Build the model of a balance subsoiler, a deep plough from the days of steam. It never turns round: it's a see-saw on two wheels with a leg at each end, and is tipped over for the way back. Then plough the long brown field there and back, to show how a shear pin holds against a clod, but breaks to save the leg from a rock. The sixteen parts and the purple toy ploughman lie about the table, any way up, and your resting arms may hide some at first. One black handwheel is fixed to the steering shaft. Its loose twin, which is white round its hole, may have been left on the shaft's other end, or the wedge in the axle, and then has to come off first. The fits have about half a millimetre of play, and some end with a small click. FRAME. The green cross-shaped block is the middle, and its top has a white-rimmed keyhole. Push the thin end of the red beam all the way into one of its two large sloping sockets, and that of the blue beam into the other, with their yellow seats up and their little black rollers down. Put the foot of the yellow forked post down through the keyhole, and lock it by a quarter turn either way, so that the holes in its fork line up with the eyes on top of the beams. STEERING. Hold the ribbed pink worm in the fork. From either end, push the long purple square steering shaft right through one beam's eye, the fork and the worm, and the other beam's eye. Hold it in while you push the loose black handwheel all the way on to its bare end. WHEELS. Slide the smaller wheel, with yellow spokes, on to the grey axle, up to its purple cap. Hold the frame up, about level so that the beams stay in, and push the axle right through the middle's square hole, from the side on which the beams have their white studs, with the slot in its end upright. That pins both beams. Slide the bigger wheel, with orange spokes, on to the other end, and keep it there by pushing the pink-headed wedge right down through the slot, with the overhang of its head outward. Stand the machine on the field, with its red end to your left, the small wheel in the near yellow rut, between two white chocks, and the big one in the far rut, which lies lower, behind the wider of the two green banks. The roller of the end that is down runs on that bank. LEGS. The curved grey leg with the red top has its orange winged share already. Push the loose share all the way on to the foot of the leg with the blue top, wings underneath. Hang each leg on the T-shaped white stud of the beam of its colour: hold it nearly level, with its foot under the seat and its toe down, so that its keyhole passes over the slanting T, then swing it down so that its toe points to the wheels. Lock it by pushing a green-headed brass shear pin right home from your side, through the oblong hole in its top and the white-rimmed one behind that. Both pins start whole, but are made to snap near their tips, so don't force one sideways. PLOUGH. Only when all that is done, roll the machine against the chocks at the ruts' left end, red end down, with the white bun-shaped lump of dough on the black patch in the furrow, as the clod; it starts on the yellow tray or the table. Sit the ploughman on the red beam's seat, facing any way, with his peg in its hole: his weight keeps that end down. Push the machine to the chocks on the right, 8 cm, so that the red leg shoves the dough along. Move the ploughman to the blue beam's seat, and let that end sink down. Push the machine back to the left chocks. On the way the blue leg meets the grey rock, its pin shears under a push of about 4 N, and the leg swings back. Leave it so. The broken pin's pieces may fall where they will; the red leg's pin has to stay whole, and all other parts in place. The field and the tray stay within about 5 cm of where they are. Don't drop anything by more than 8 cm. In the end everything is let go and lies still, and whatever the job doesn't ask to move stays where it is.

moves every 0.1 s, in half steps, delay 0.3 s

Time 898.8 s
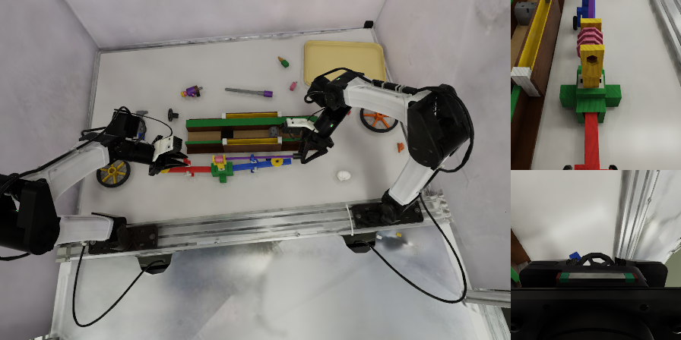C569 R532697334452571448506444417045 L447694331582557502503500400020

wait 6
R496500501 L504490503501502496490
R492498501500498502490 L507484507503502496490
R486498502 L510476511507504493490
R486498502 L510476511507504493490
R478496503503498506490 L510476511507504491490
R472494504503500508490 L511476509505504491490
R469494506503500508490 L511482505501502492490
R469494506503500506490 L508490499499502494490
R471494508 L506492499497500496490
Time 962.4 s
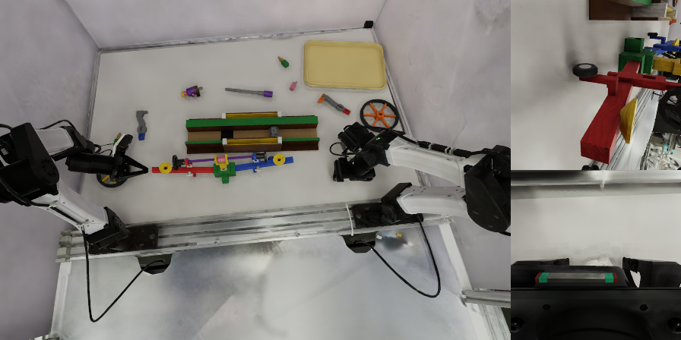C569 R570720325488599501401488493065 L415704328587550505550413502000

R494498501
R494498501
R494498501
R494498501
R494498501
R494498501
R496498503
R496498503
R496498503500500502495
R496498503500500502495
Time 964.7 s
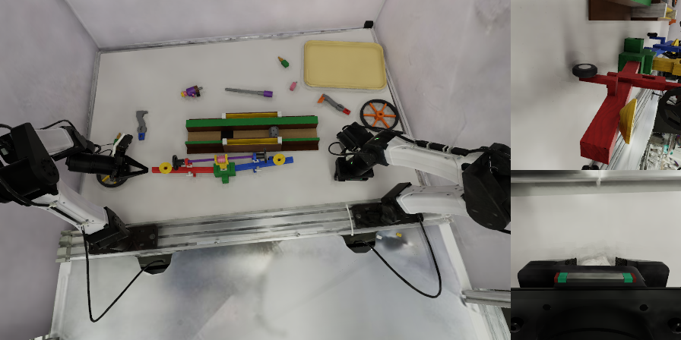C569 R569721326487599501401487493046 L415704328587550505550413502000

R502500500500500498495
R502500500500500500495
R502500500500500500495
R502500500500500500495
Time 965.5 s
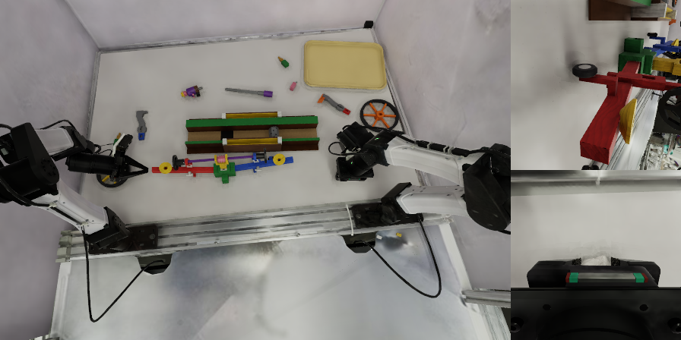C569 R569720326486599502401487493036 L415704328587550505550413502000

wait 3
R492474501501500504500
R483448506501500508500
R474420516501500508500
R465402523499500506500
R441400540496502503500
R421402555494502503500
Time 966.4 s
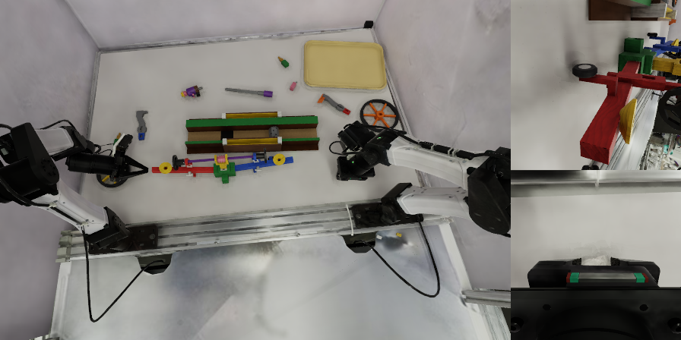C569 R568717326485599502401485492035 L415704328587550505550413502000

R396416566494502503500
R379426575495502505500
R366438572497504506500
R357446574497504508500
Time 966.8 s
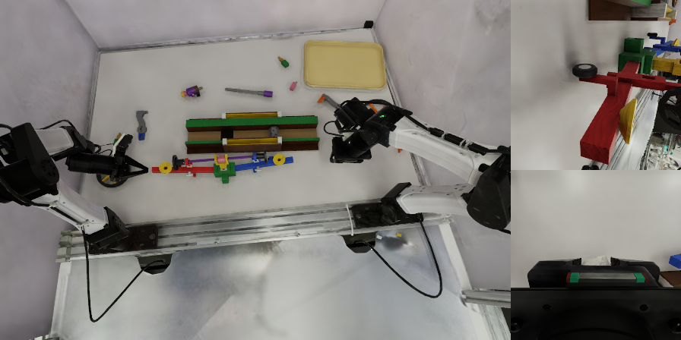C569 R558700335481598505402482492035 L415704328587550506550413502000

R350460567497504508500
R345470563497504508500
R340482556497506510500
R335490548497506510500
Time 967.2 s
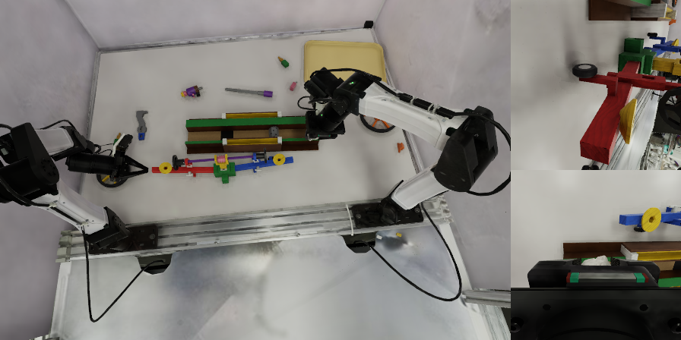C569 R537691349478597505403479491035 L415704328587550506550413502000

R333506536497506510500
R328518529496504513500
R330536513496504513500
R333548502494504513500
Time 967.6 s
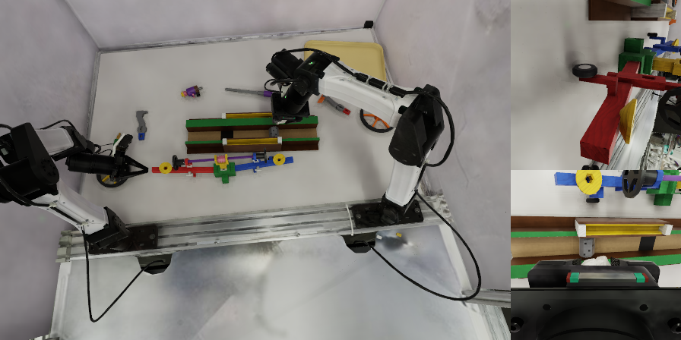C569 R513688360473596506404474491035 L415704328587550506550413502000

R354566493495506509500
R371580487497508506500
R417578485498508502500
R452568486498506502500
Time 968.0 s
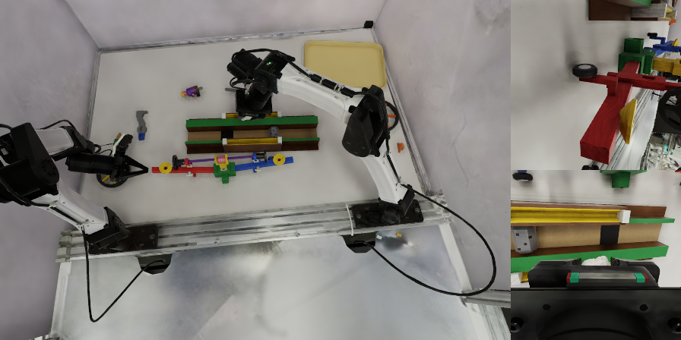C569 R486693365467594506406468491035 L415704328587550506550413502000

R475536493501506504500
R478512503503506508500
R480498503505504507500
R480494503505502507500
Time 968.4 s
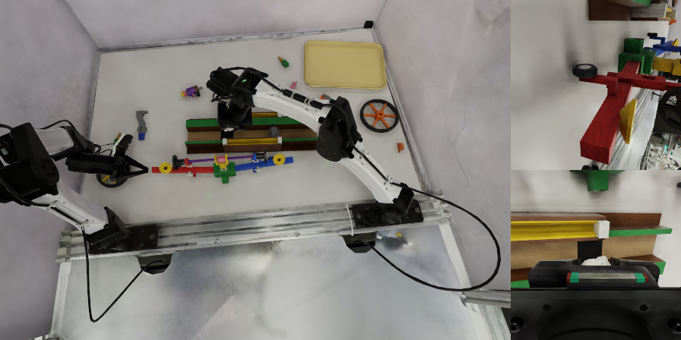C569 R475706363468595503405469493035 L415704328587550506550413502000

R484496500503502506500
R486496500503502506500
R488496500
R490498497
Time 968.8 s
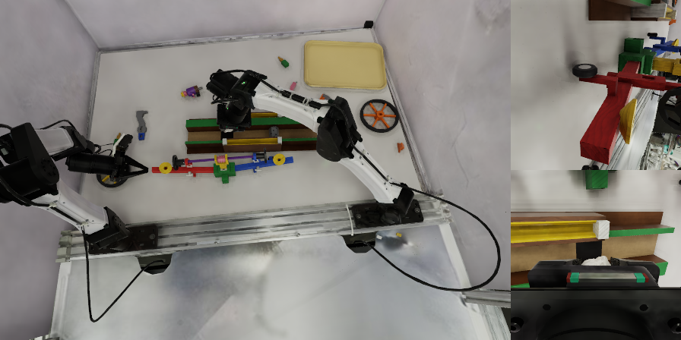C569 R474707363467594504406467494035 L415704328587550506550413502000

R494494497
R496494497
R498494498
R502494500
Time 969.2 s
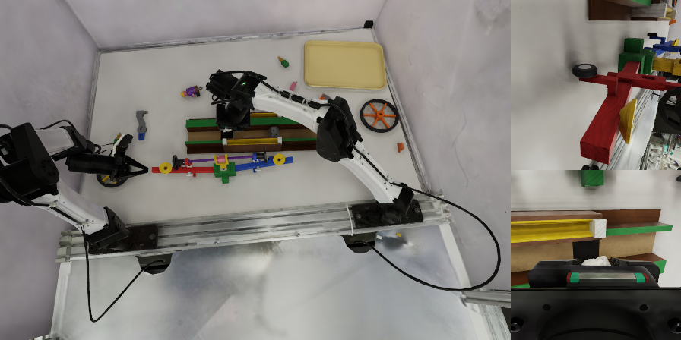C569 R473708363465594505406466495035 L415704328587550506550413502000

R502494502
R502494502
R502494502
R502494502
R502494502
R502494502
R502494500
R502494500
R500494502
R500494502
hold
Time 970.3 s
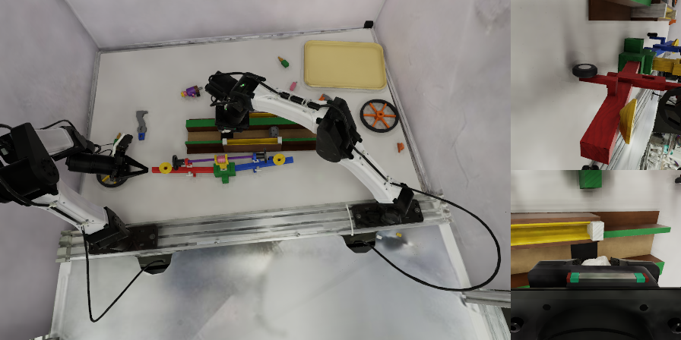C569 R473708363466594505406466494035 L415704328587550506550413502000

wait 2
R503510508502500500500
R506524515504500499500
R501542508
R496554503500500500500
R492554503
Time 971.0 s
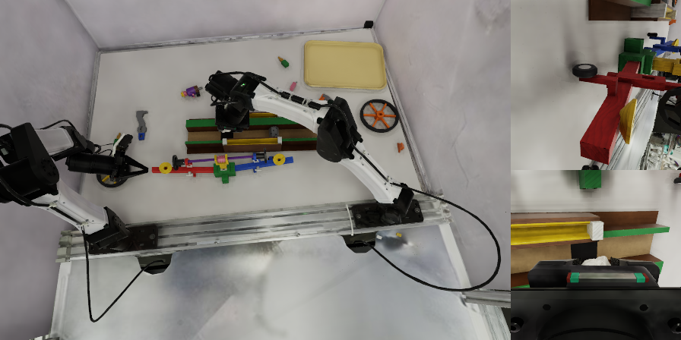C569 R473708363465594505406466494035 L415704328587550506550413502000

R490550503
R490542503
R492532503
R492522503
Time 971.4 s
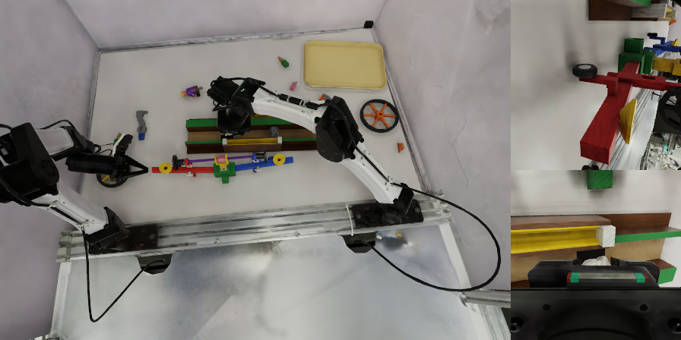C569 R473714363466594506406466495035 L415704328587550506550413502000

R494522501
R496522501
R498522500
R500522498
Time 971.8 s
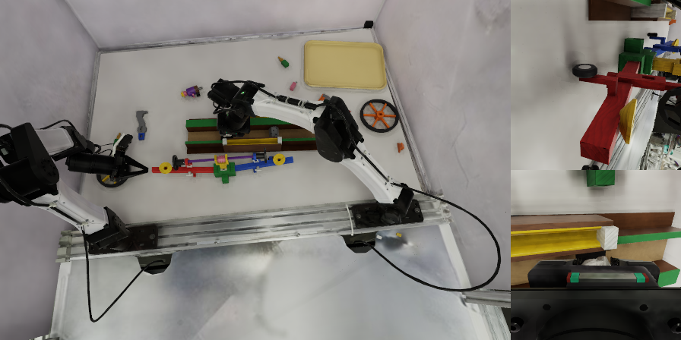C569 R473715363465594506406466494035 L415704328587550506550413502000

R500522498
R502522498
R503522496
R503522496
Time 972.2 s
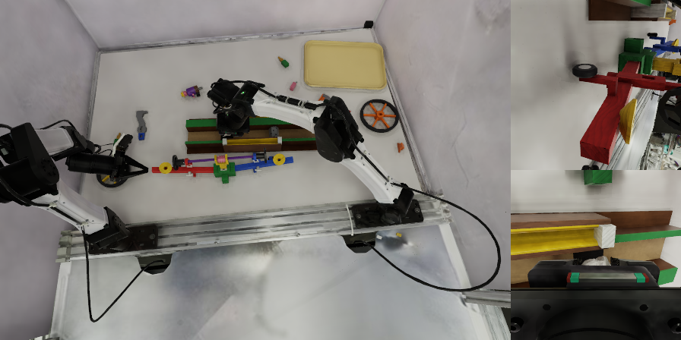C569 R472715363464593507407465494035 L415704328587550506550413502000

R504516497
R502508498
hold
hold
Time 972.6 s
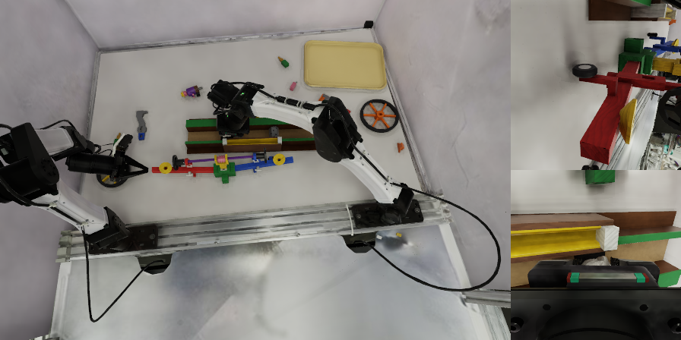C569 R472717363465594506406466494035 L415704328587550506550413502000

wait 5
R504504503
R507504509502500498500
R508506511
R505508505
R502508498500500500500
R499506494
R499506494
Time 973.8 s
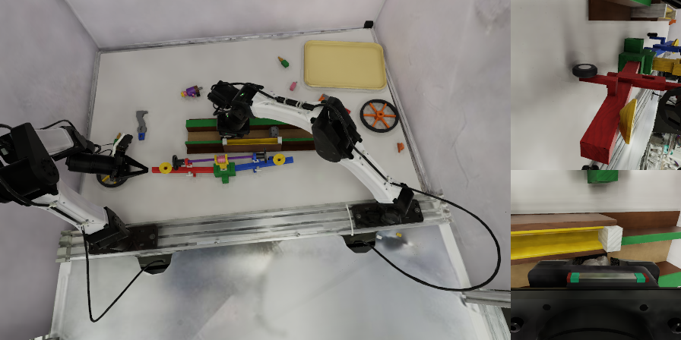C569 R472718364466594506406466495035 L415704328587550506550413502000

R500500500
R500500500
hold
hold
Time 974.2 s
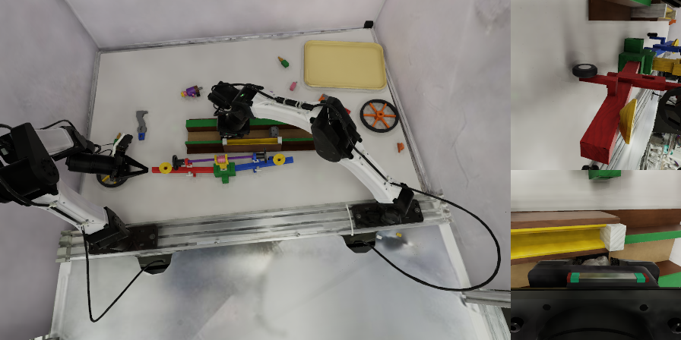C569 R472719364465593507406466494035 L415704328587550506550413502000

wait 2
R500498498500500500515
R500498498500500500515
R502498500500500500511
R506504499
R506504499
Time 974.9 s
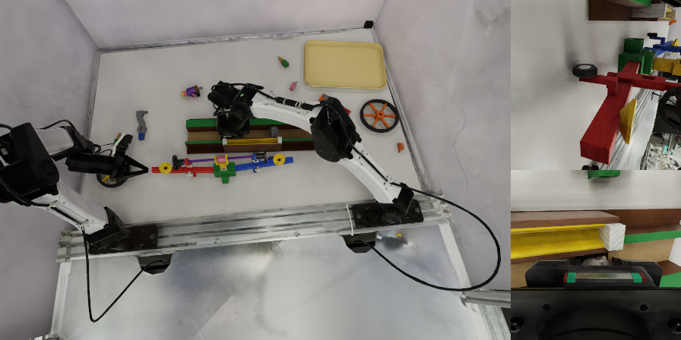C569 R471718364464593507407464494048 L415704328587550506550413502000

R506504499
R506504499
R506504499
R507468509504500499500
R509434521506500503500
R514410526509498505500
R512386531512496511500
R531370562527482523500
R551354598543470535500
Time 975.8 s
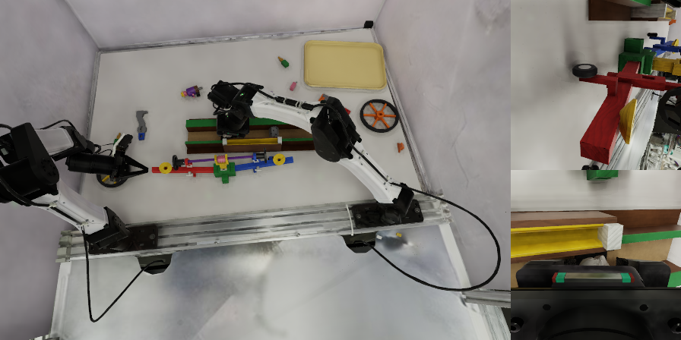C569 R474718364467594505406467495049 L415704328587550506550413502000

R582362628551458532500
R589374650556450529500
R594404663561444520505
R611438638553438505505
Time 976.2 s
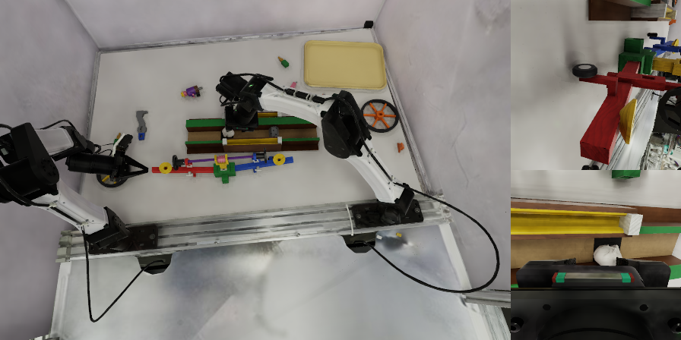C569 R484709368465594505407466484049 L415704328587550506550413502000

R615452608548432498505
R611442594548428498500
R613432588550426499500
R617424591555428501500
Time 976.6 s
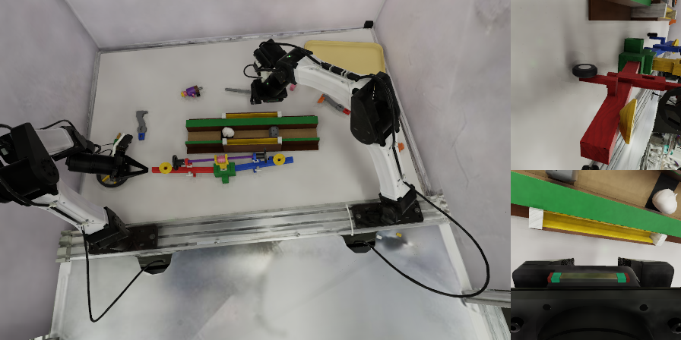C569 R506705393463591516413471461054 L415704328587550506550413502000

R622438583554428499500
R625454574554430497500
R582490554546440500500
R538518539541448503500
